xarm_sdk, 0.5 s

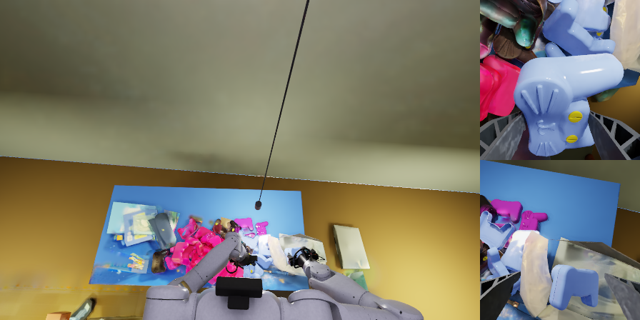R 248 -289 242, 53 17 -83, 27 -96 -2, 82. L 172 -49 166, -26 -33 -91, 6 -95 32, 57. Camera 55 5 1532, 48 1 -88, 4 -100 1
right.set_servo_cartesian([248.2, -289.1, 242.0, -178.3, -34.1, 14.7])
right.set_gripper_position(843)
left.set_servo_cartesian([172.1, -49.3, 166.4, 160.6, 15.2, -1.4])
left.set_gripper_position(587)

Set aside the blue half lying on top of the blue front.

left.set_servo_cartesian([180.3, 114.7, 175.7, 169.3, 13.8, -31.5])
left.set_gripper_position(173)
